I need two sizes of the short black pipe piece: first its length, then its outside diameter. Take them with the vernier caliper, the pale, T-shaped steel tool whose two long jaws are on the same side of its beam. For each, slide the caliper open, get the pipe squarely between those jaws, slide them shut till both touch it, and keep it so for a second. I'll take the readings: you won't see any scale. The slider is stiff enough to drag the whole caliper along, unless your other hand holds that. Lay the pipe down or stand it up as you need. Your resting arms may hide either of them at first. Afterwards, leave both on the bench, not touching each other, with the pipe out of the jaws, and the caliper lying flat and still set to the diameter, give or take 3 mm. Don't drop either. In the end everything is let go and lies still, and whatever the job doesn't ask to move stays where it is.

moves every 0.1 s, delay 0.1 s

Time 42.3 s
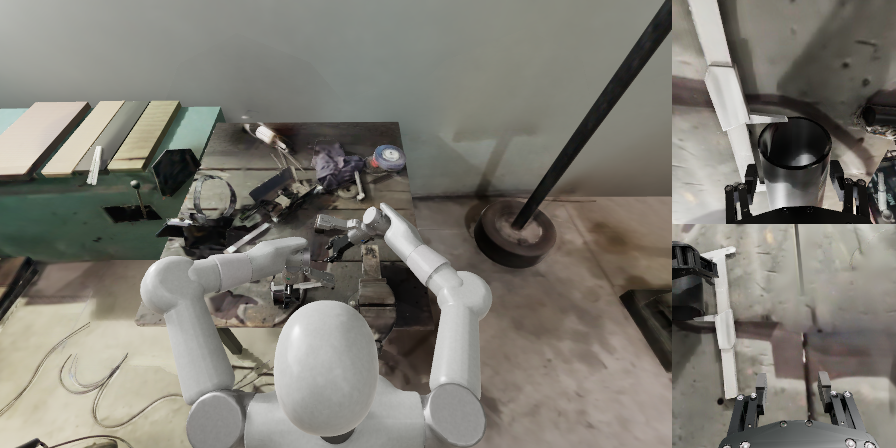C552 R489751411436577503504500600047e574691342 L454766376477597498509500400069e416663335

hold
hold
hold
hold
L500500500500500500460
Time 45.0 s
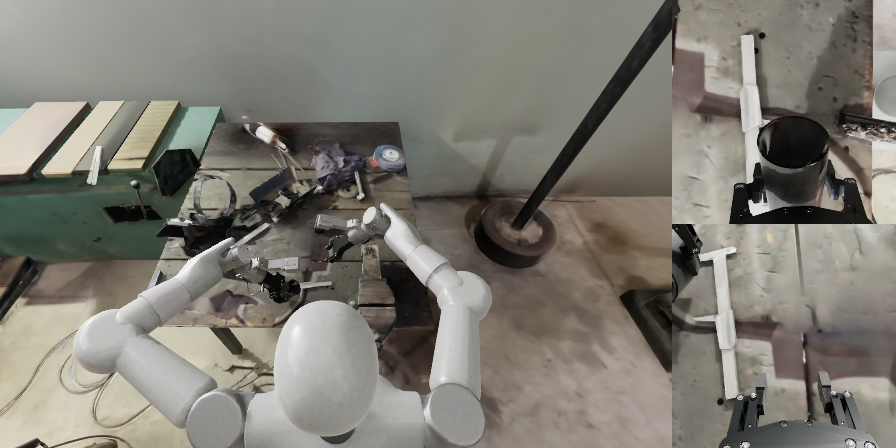C552 R489751411436577503504500600047e574691342 L455757377551586505508501400055e384675310

L499499500501499481490
L499500500501499481490
L498500500501499481490
Re499495501 L498501500501500481490
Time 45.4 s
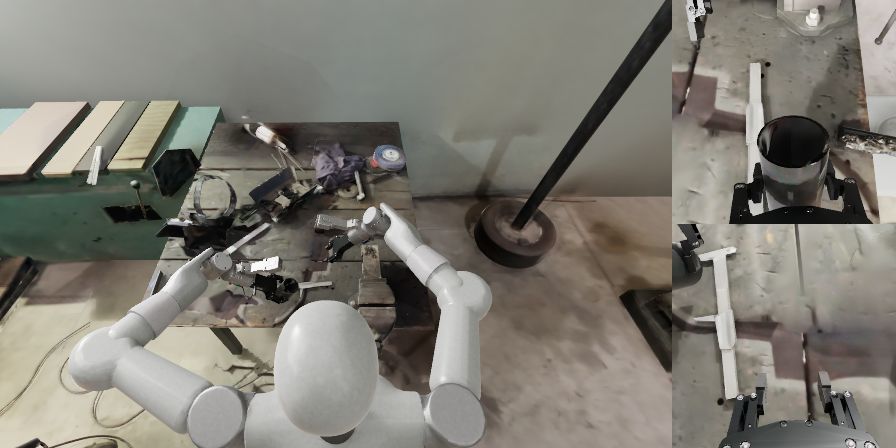C552 R489751411436577503504500600047e574690342 L455756377570571507508501400055e380682305

Re499494501 L498501500500500482490
R492506491501497499500 L498501500500499482490
R481511480500495499500 L499501500501499482490
R485510482499496499500 L499502499500500490490
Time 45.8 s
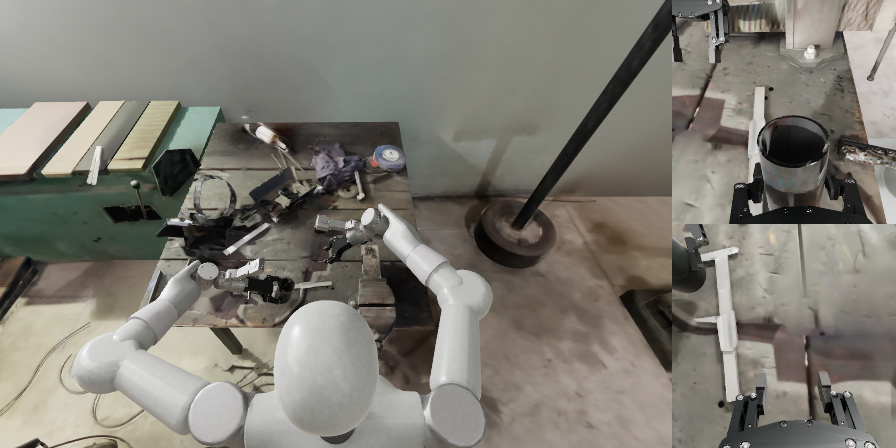C552 R485752408436577501501499600047e574690342 L454756377588546508509500400055e380688305

R485511482499496499500 L500502500500500490490
R481513479500496499500 L501497501502500484490
R485511482499497499500 L499502500501500490490
R488510483499497499500 L500504500500500494490
